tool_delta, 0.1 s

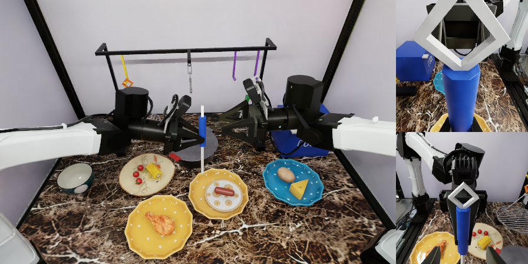R 61 342 436, -100 7 -2, -2 0 100, 47. L -2 388 435, 98 21 1, 1 1 -100, 18. Camera 659, -1 65 76, 100 2 0

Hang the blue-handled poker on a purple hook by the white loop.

R500500501500500500499 L500500500500500500493
